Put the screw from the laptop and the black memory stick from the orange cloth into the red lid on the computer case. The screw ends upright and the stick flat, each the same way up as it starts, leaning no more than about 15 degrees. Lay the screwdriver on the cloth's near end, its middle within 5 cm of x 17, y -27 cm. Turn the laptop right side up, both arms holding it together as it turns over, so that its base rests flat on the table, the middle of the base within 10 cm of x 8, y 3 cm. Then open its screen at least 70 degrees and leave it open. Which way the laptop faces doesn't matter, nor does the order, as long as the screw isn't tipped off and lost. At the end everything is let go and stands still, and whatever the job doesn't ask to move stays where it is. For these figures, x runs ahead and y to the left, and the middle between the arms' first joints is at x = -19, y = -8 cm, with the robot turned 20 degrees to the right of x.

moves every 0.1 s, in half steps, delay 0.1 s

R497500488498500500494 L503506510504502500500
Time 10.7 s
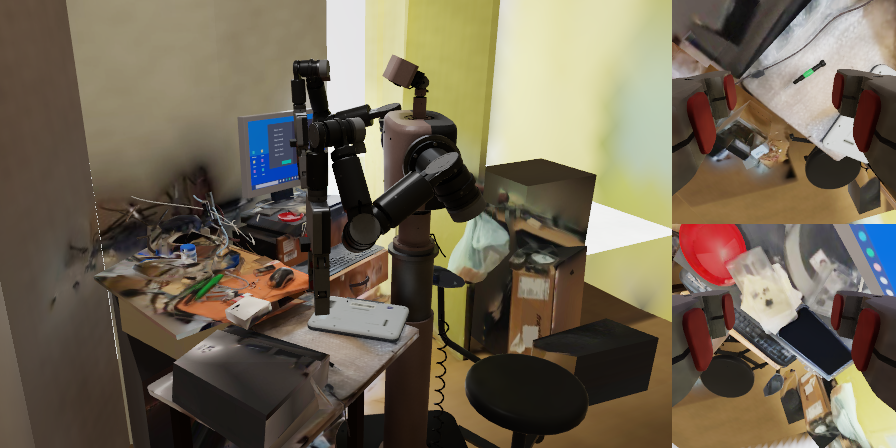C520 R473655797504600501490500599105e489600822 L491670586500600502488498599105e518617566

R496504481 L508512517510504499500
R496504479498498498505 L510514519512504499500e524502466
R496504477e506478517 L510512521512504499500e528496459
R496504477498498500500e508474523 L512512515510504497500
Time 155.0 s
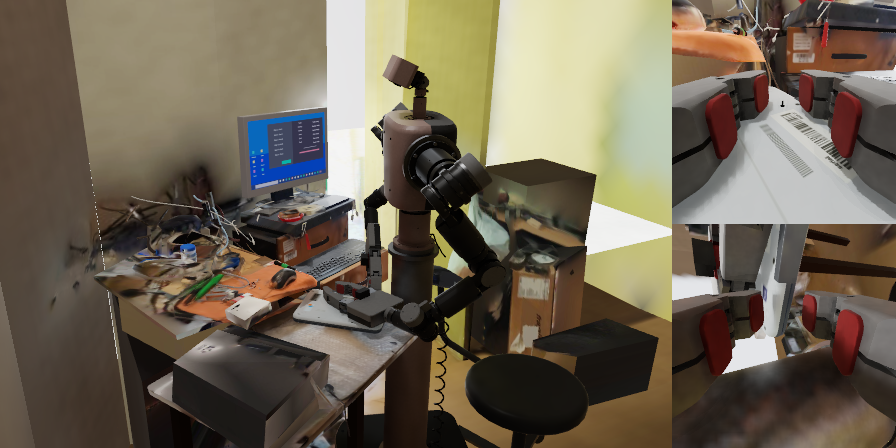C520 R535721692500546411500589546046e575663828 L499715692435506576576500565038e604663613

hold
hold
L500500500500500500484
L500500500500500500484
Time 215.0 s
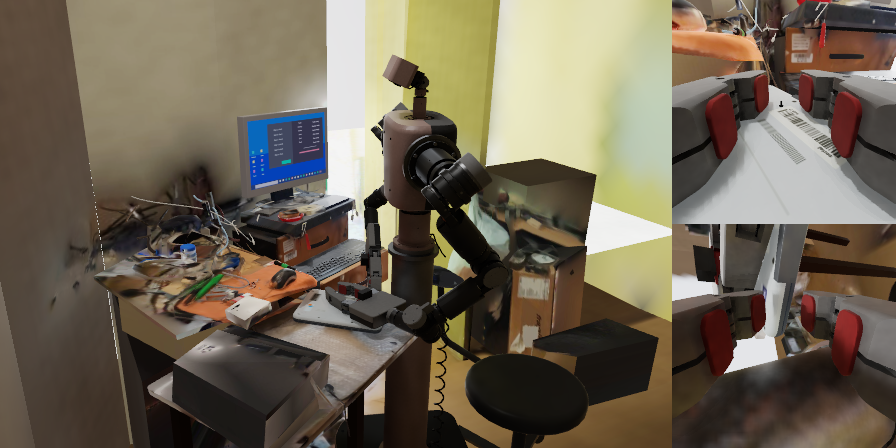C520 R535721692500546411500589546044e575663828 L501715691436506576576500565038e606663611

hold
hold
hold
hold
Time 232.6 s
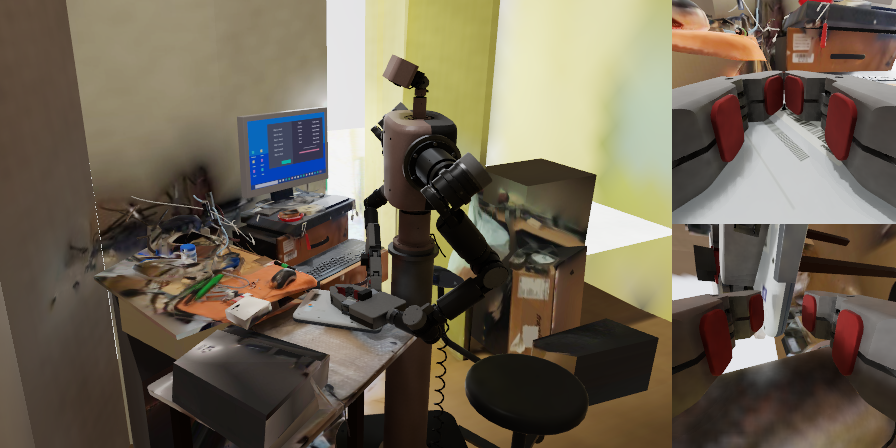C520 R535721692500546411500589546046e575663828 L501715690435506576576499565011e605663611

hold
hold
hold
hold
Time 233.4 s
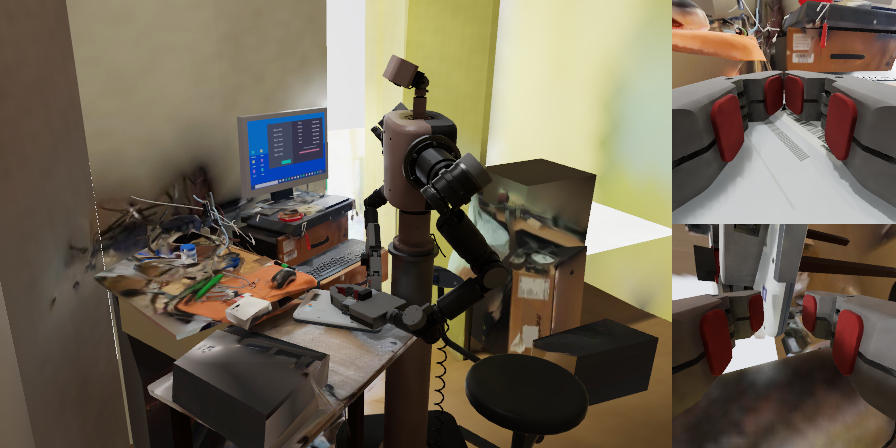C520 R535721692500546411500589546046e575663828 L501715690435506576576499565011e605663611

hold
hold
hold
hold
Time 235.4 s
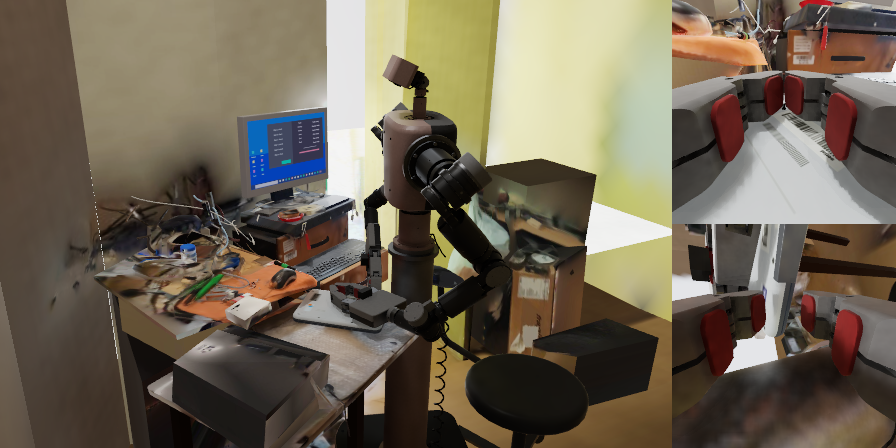C520 R535721692500546411500589546043e575663828 L501713690435506576576499565011e607662611

hold
hold
hold
hold
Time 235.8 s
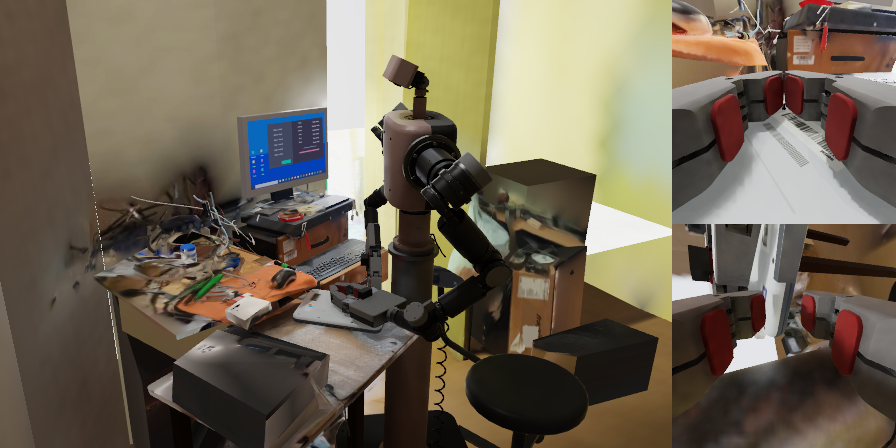C520 R535721692500546411500589546044e575663828 L501713690435506576576499565011e607662611

hold
hold
hold
hold
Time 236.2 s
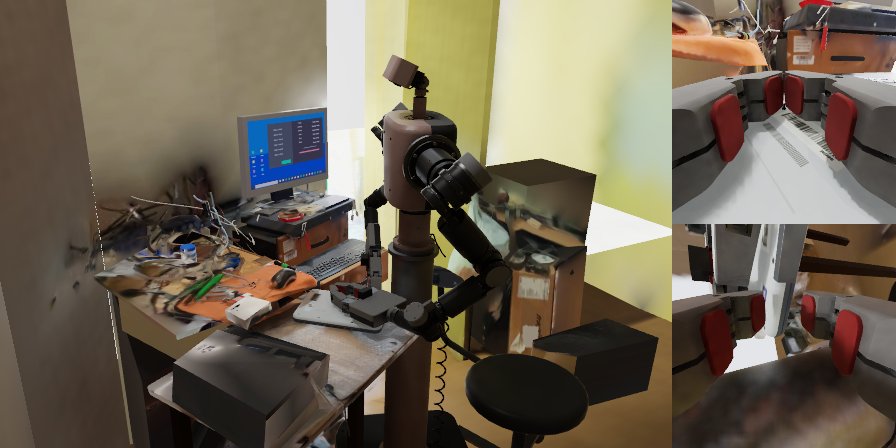C520 R535721692500546411500589546044e575663828 L501713690435506576576499565011e607662611

hold
hold
hold
hold
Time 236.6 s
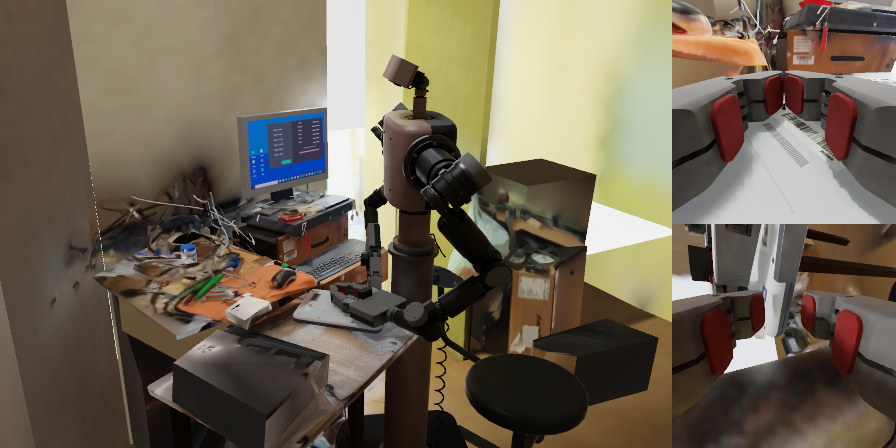C520 R535721692500546411500589546044e575663828 L501713690435506576576499565011e607662611

hold
hold
hold
hold
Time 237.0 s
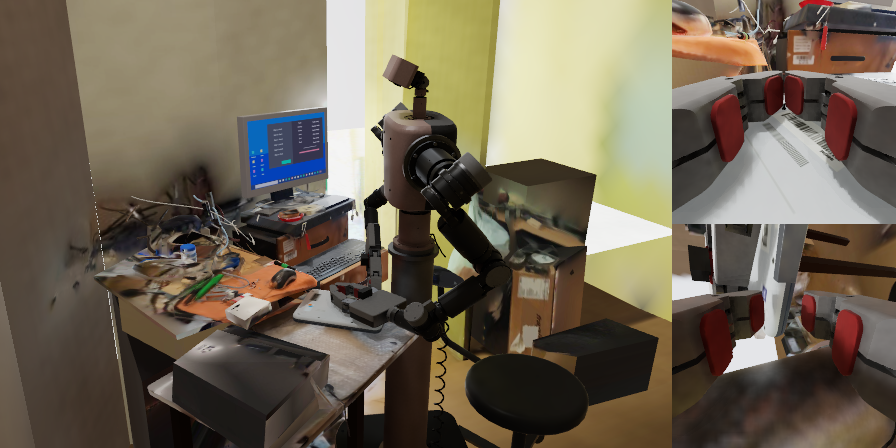C520 R535721692500546411500589546044e575663828 L501713690435506576576499565011e607662611

hold
hold
hold
hold
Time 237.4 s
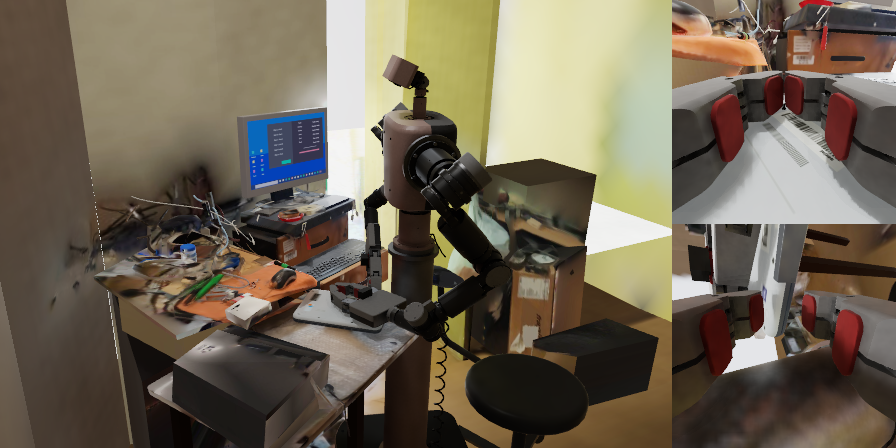C520 R535721692500546411500589546045e575663828 L501713690435506576576499565011e607662611

hold
hold
hold
hold
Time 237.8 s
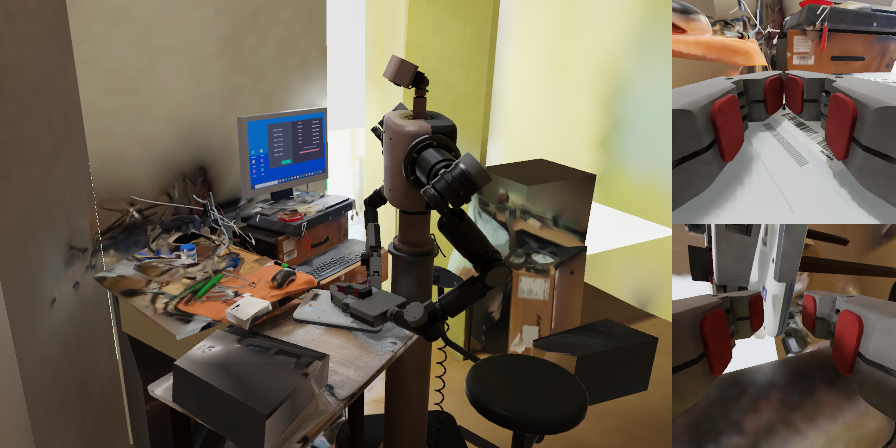C520 R535721692500546411500589546046e575663828 L501713690435506576576499565011e607662611

hold
hold
hold
hold
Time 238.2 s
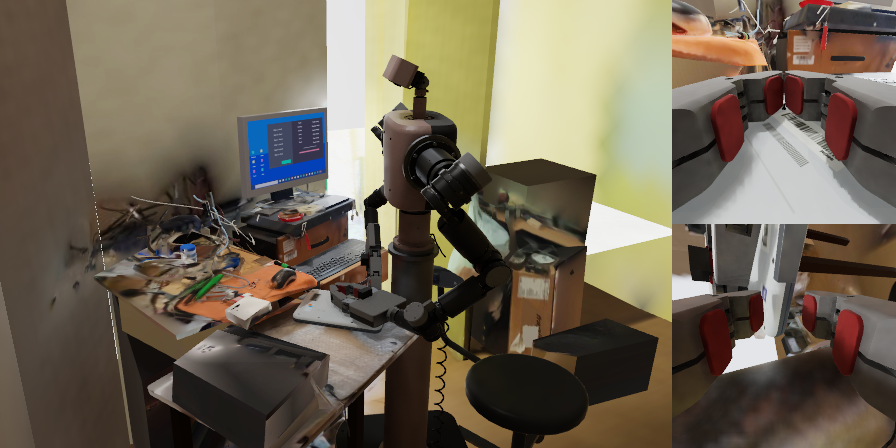C520 R535721692500546411500589546047e575663828 L501713690435506576576499565011e607662611

hold
hold
hold
hold
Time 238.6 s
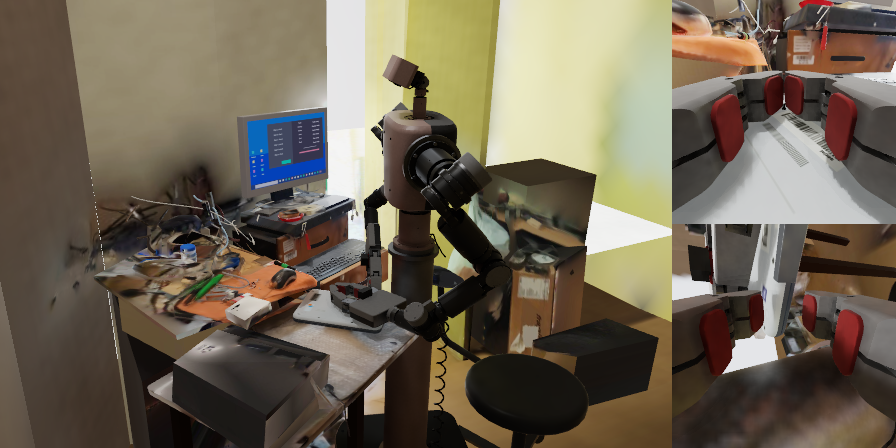C520 R535721692500546411500589546047e575663828 L501713690435506576576499565011e607662611

hold
hold
hold
hold
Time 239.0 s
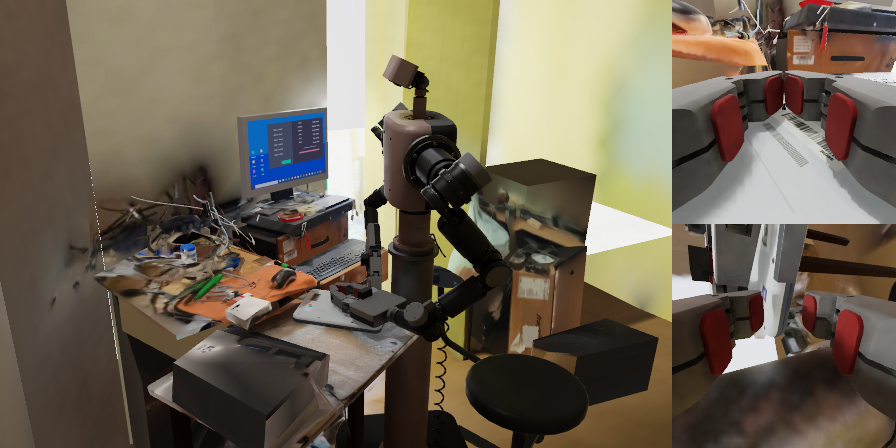C520 R535721692500546411500589546046e575663828 L501713690435506576576499565011e607662611

hold
hold
hold
hold
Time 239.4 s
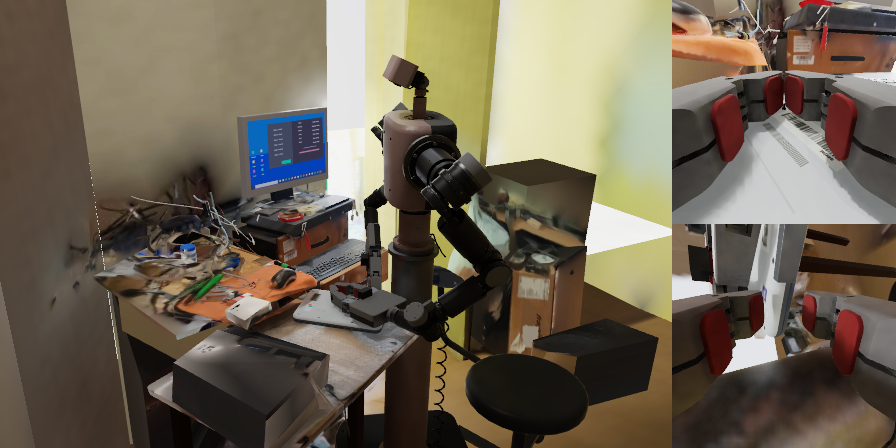C520 R535721692500546411500589546046e575663828 L501713690435506576576499565011e607662611

hold
hold
hold
hold
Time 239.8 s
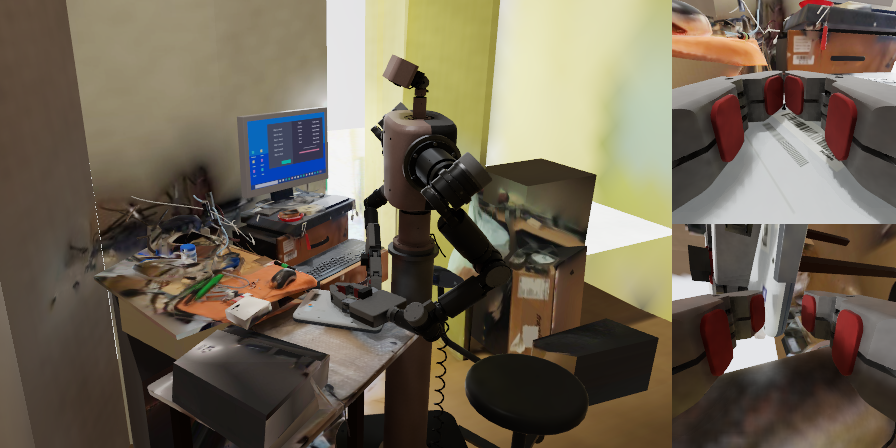C520 R535721692500546411500589546044e575663828 L501713690435506576576499565011e607662611

L498500502500500500510
L500500502500500500510
hold
hold
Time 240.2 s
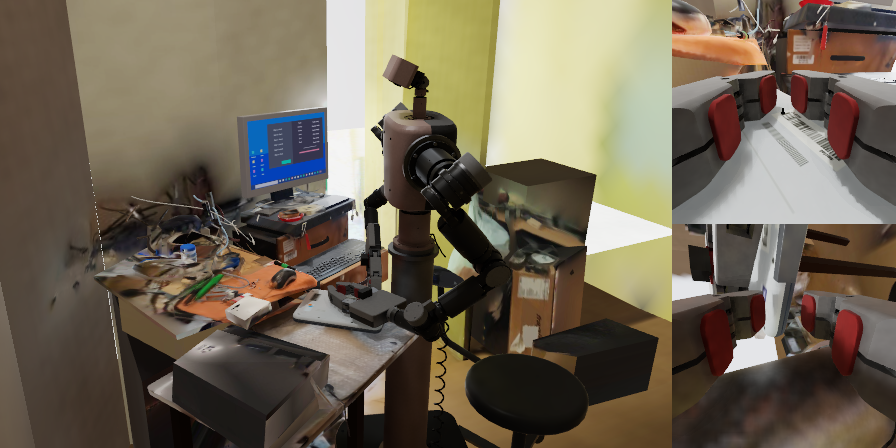C520 R535721692500546411500589546045e575663828 L501713690435506576576499565021e607662611

hold
hold
hold
hold
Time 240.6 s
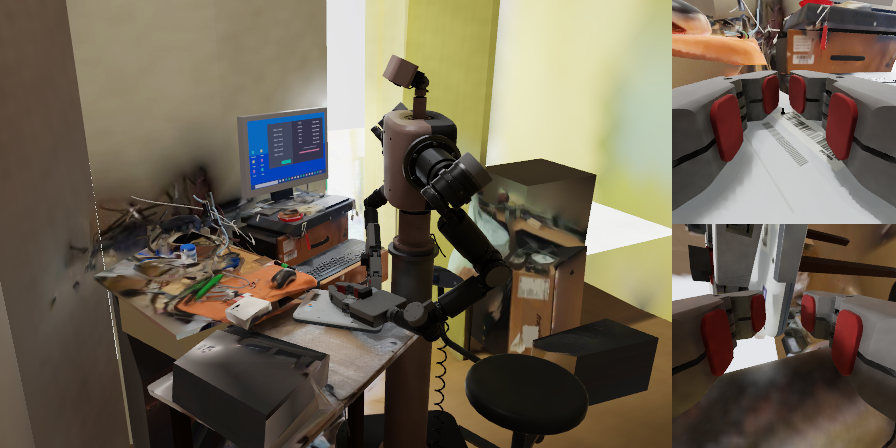C520 R535721692500546411500589546045e575663828 L501713690435506576576499565019e607662611

hold
hold
hold
hold
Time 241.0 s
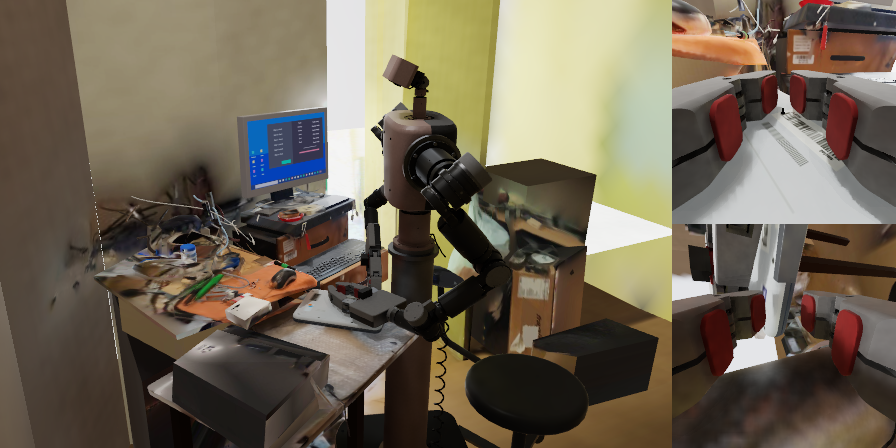C520 R535721692500546411500589546044e575663828 L501713690435506576576499565021e607662611

hold
hold
hold
hold
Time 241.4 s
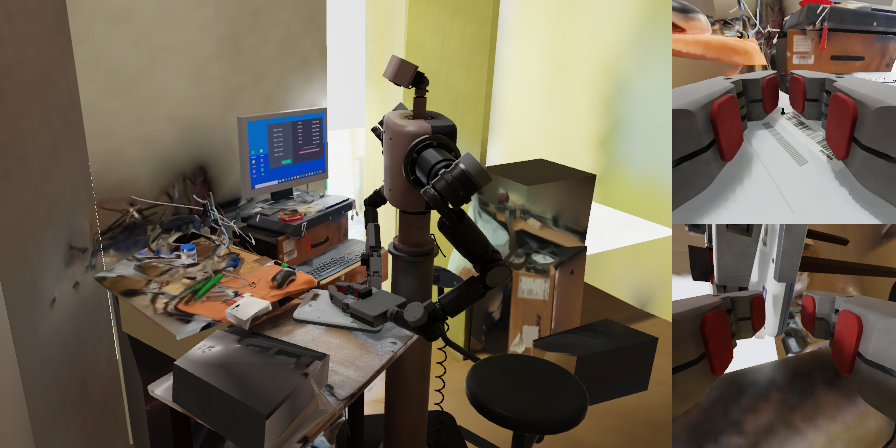C520 R535721692500546411500589546044e575663828 L501713690435506576576499565020e607662611

hold
hold
hold
hold
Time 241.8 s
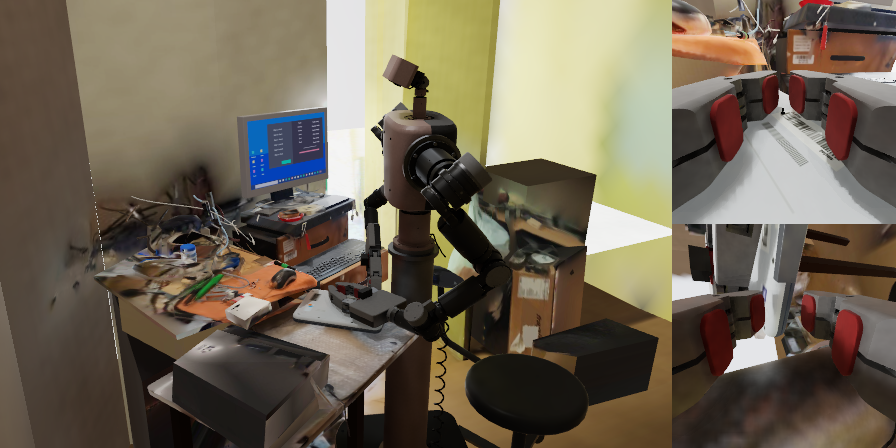C520 R535721692500546411500589546044e575663828 L501713690435506576576499565020e607662611

hold
hold
hold
hold
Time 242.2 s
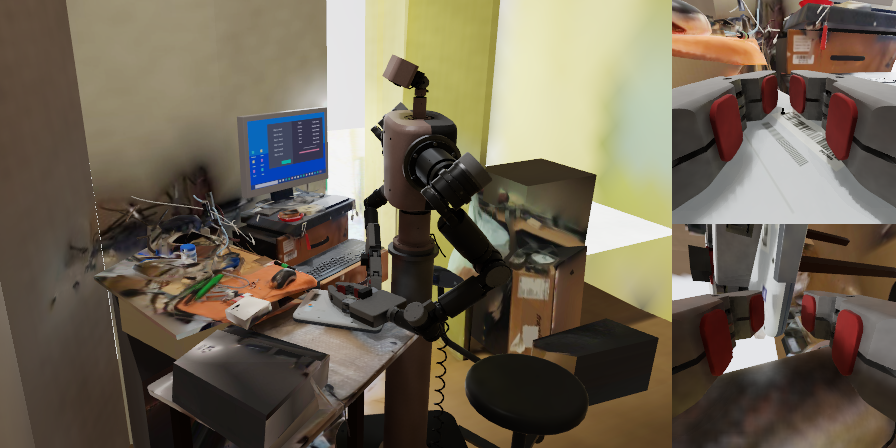C520 R535721692500546411500589546044e575663828 L501713690435506576576499565021e607662611

hold
hold
hold
hold
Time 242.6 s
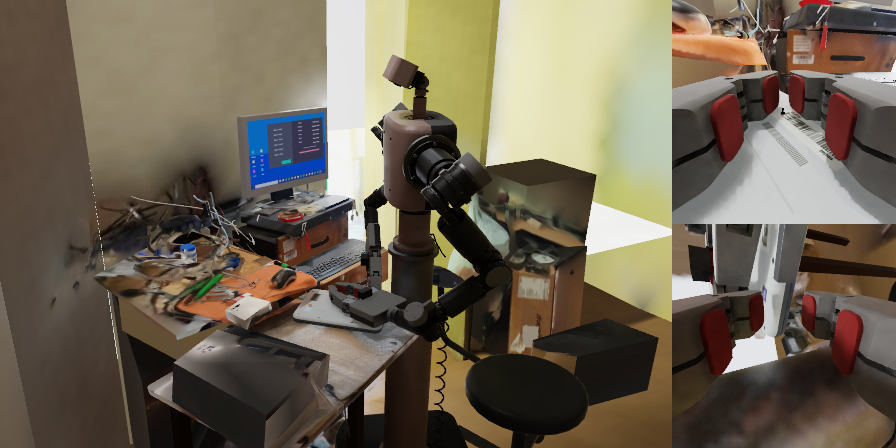C520 R535721692500546411500589546045e575663828 L501713690435506576576499565020e607662611

hold
hold
hold
hold
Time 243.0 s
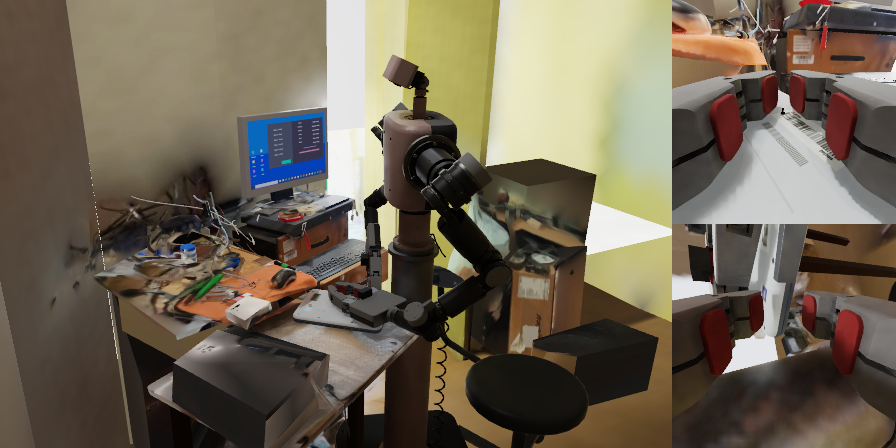C520 R535721692500546411500589546045e575663828 L501713690435506576576499565020e607662611

hold
hold
hold
hold
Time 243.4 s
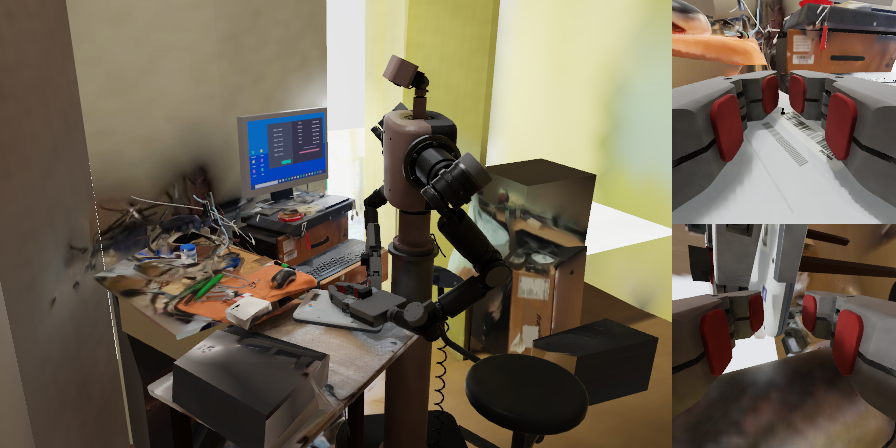C520 R535721692500546411500589546047e575663828 L501713690435506576576499565020e607662611

hold
hold
hold
hold
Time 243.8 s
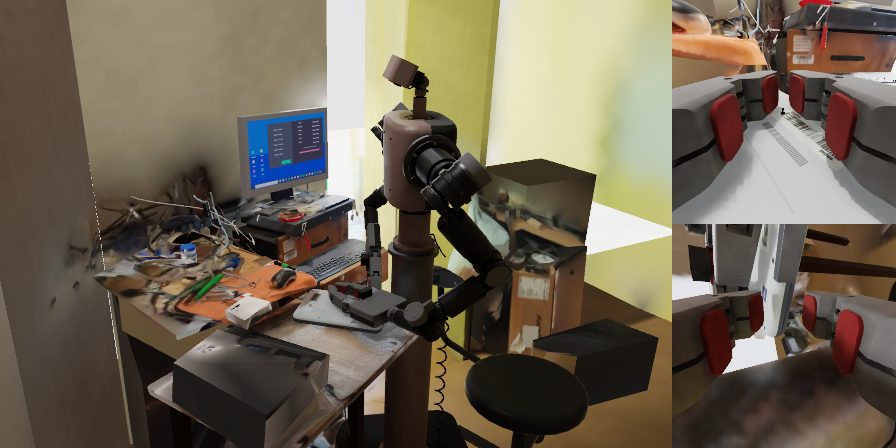C520 R535721692500546411500589546046e575663828 L501713690435506576576499565020e607662611

hold
hold
L500502500
L500506500
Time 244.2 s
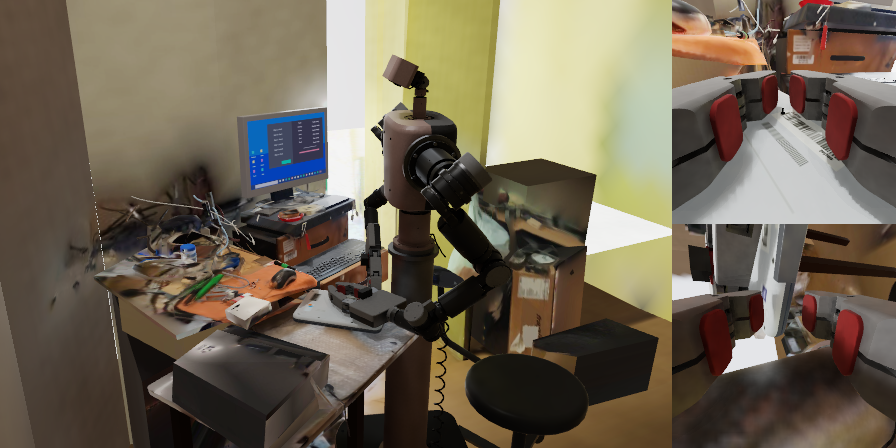C520 R535721692500546411500589546046e575663828 L501713690435506576576499565021e607662611

L498506500
L500504500
hold
L498504500
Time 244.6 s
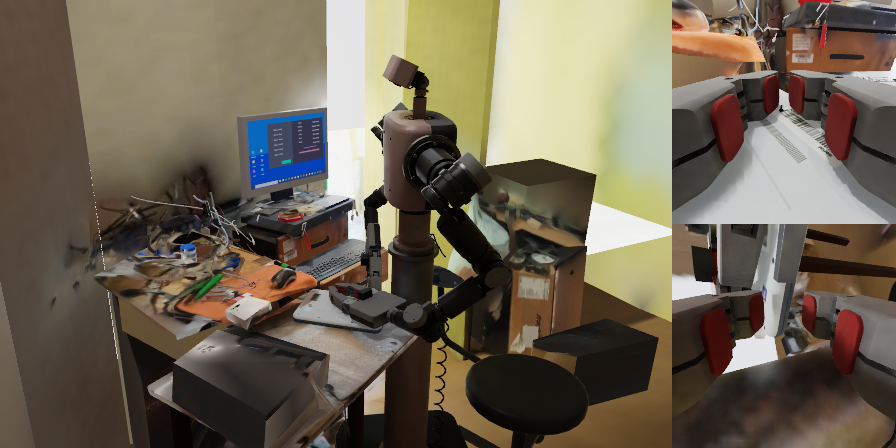C520 R535721692500546411500589546046e575663828 L501714690435506576576499565019e606663611

L498504502
L498502504
hold
L498502502
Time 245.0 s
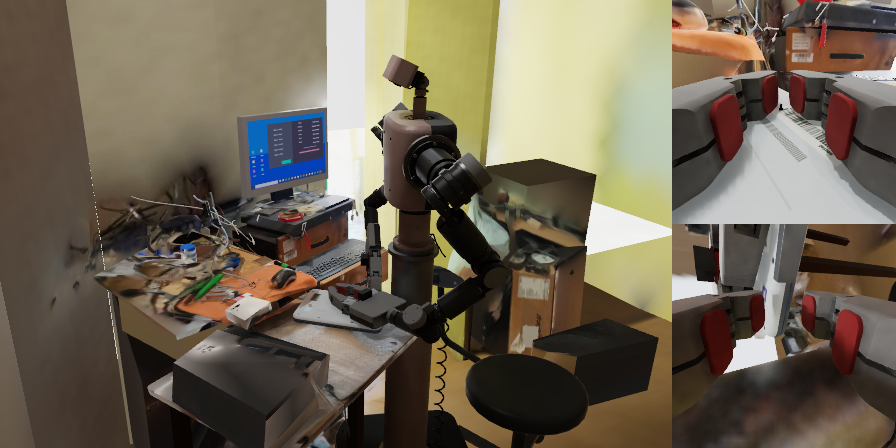C520 R535721692500546411500589546045e575663828 L501715690436506576576499565020e606663611

L498502502
L496500504
L498500504
L498502502
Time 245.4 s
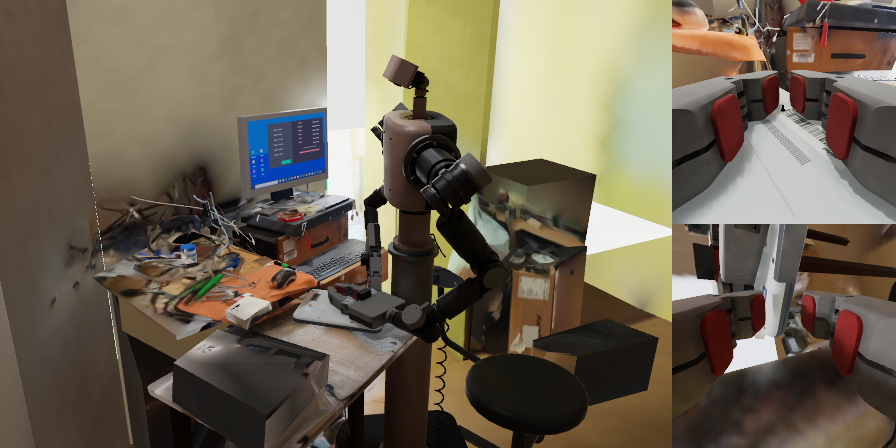C520 R535721692500546411500589546045e575663828 L500715691435506576576500565020e605663611

hold
hold
hold
hold
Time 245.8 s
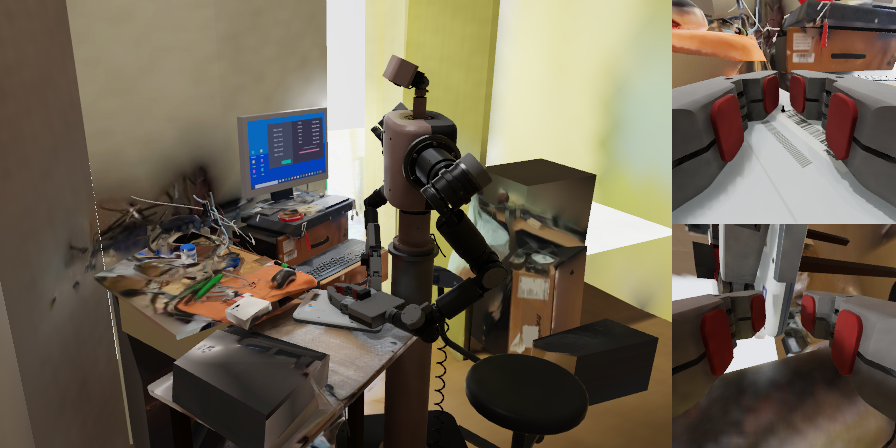C520 R535721692500546411500589546045e575663828 L500715691435506576576500565020e605663612

hold
hold
hold
hold
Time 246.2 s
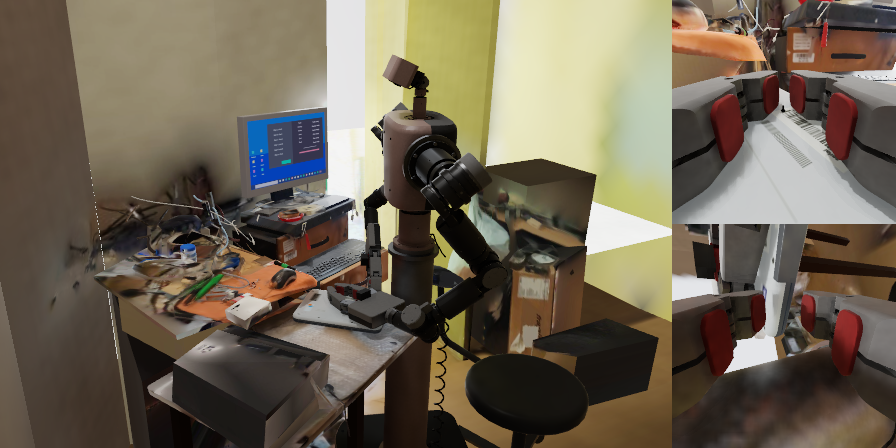C520 R535721692500546411500589546044e575663828 L500715691435506576576500565020e605663612

hold
hold
hold
hold
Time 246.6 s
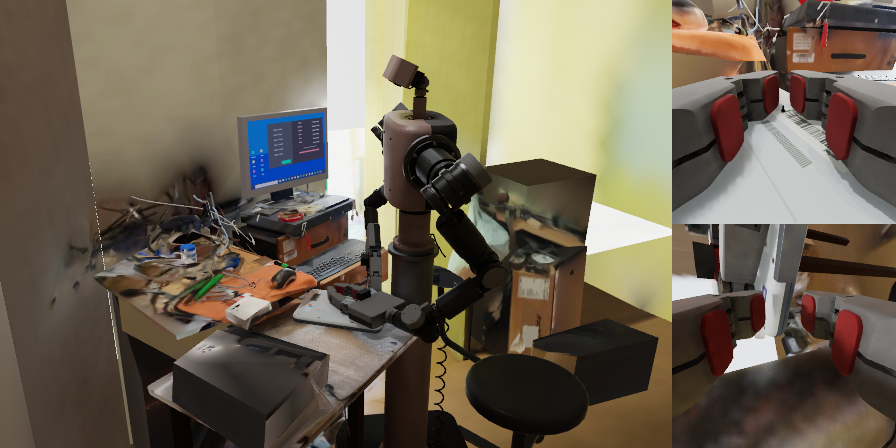C520 R535721692500546411500589546044e575663828 L500715691435506576576500565020e605663612

hold
hold
hold
hold
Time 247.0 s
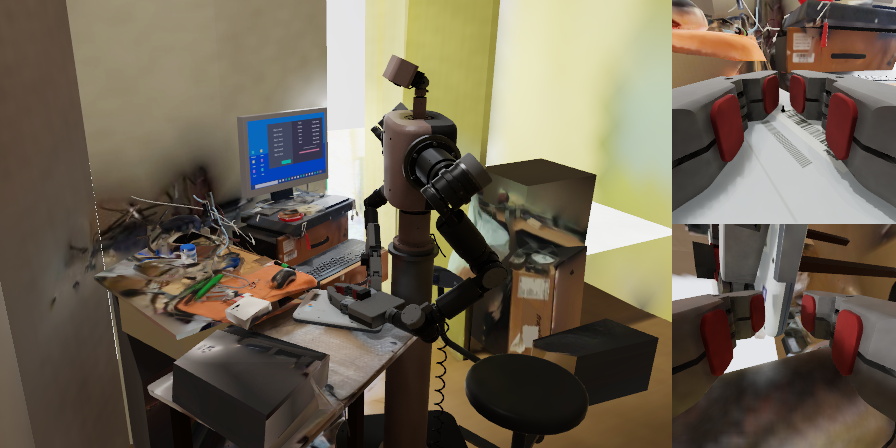C520 R535721692500546411500589546044e575663828 L500715691435506576576500565020e605663612

hold
hold
hold
hold
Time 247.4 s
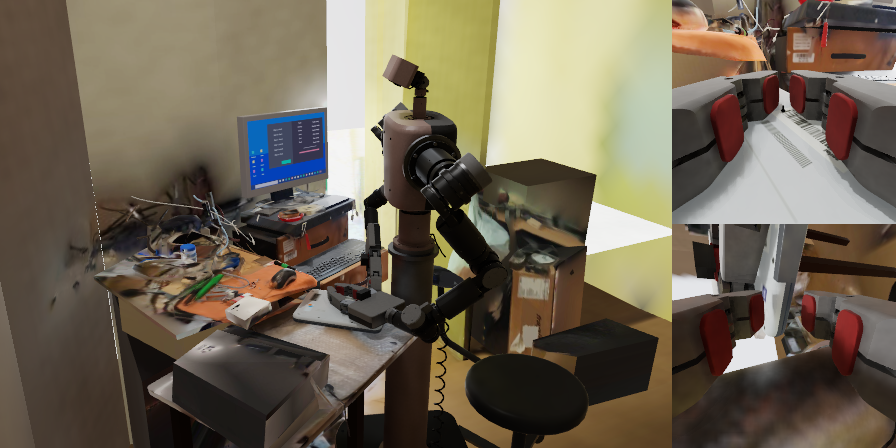C520 R535721692500546411500589546044e575663828 L500715691435506576576500565020e605663612

hold
hold
hold
hold
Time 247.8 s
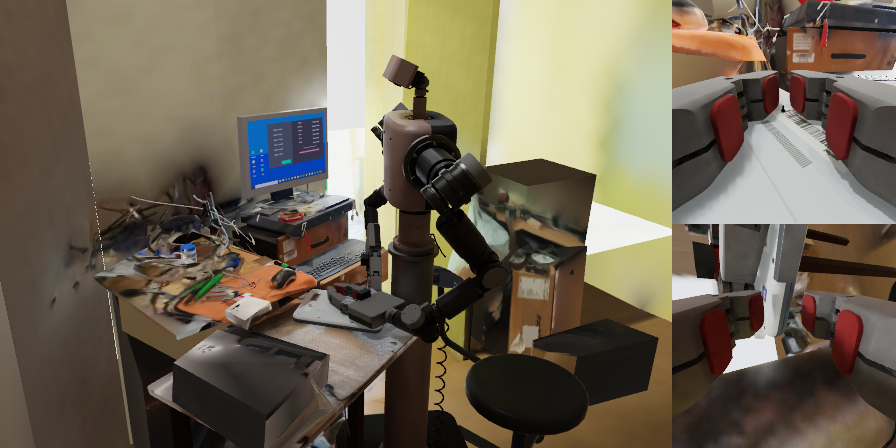C520 R535721692500546411500589546046e575663828 L500715691435506576576500565020e605663612

hold
hold
hold
hold
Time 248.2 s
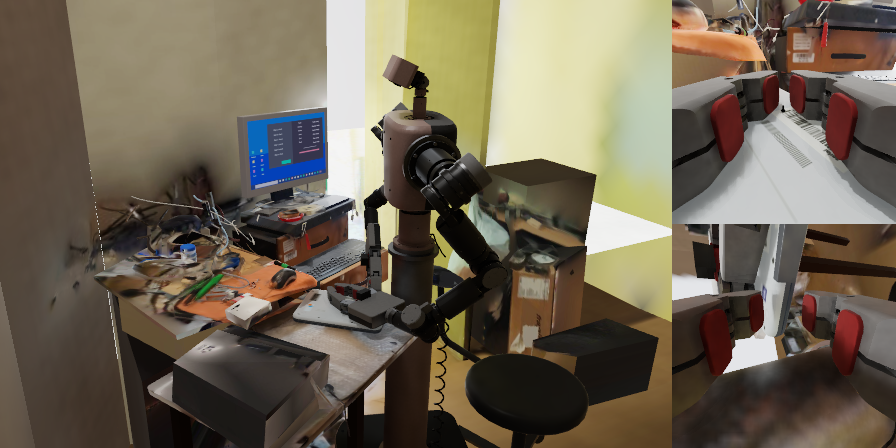C520 R535721692500546411500589546045e575663828 L500715691435506576576500565020e605663612

hold
hold
hold
hold
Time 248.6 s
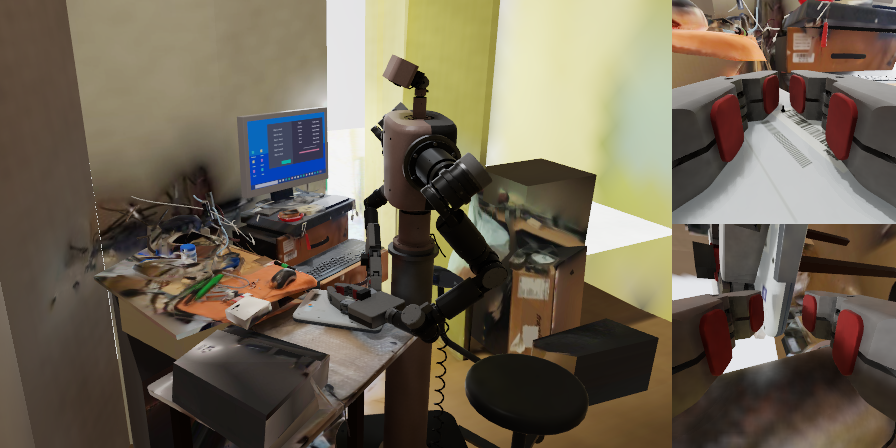C520 R535721692500546411500589546046e575663828 L500715691435506576576500565020e605663612

hold
hold
hold
hold
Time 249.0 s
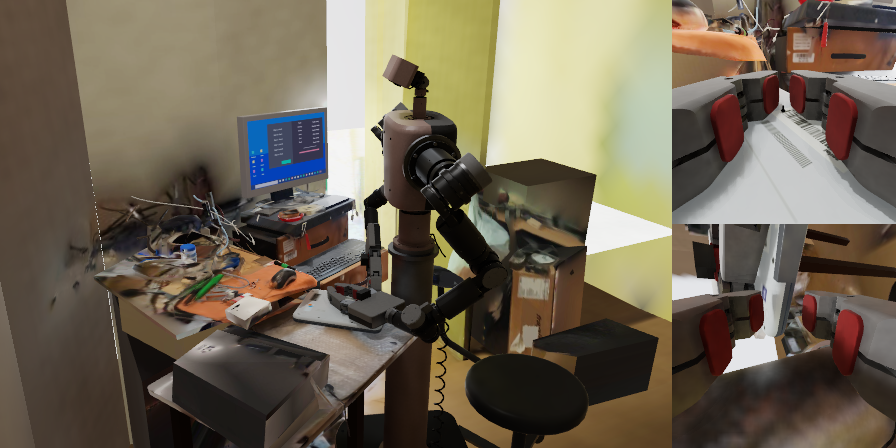C520 R535721692500546411500589546046e575663828 L500715691435506576576500565020e605663612

hold
hold
hold
hold
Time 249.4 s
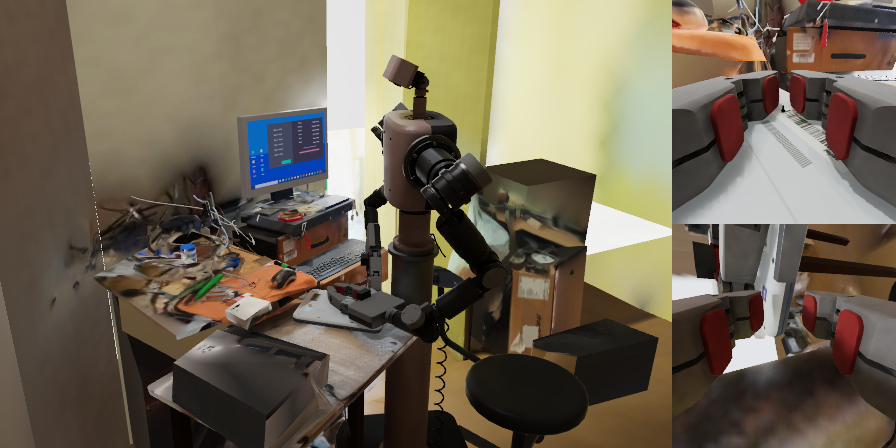C520 R535721692500546411500589546046e575663828 L500715691435506576576500565020e605663612

hold
hold
hold
hold
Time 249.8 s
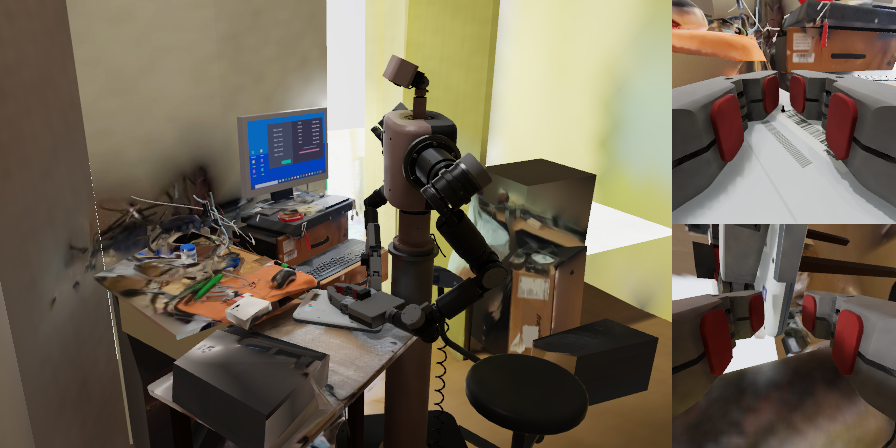C520 R535721692500546411500589546046e575663828 L500715691435506576576500565020e605663612

hold
hold
hold
hold
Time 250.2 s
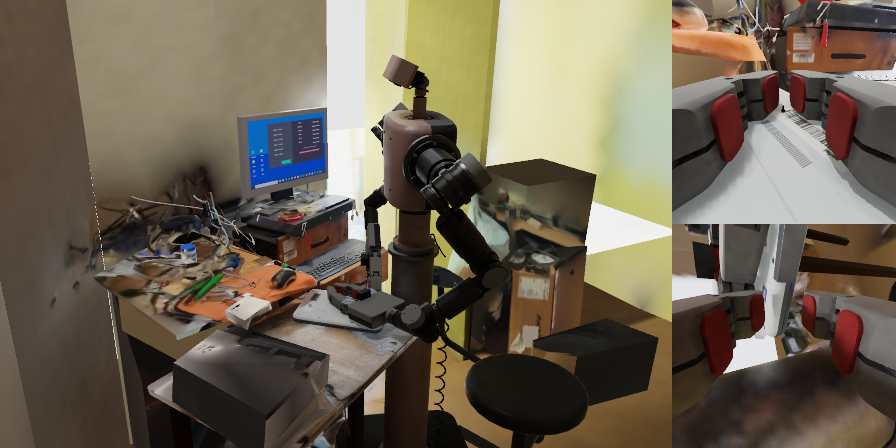C520 R535721692500546411500589546046e575663828 L500715691435506576576500565020e605663612

hold
hold
hold
hold
